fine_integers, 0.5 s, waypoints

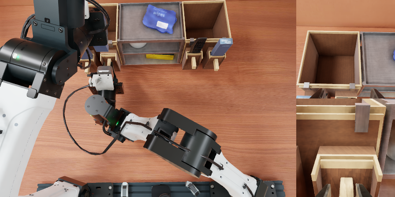R 398 165 131, 100 0 -4, 0 -100 0, 21. L 397 163 372, 81 0 -59, 1 -100 1, 34. Camera 65 27 783, 32 1 -95, -1 -100 -2
39813,16494,13122,-22661,-2,-21750,2087,39672,16268,37189,27946,194,14174,3383

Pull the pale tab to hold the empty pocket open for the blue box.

38263,16130,12581,-22748,114,-21737,892,39418,15967,34194,27862,321,14385,0
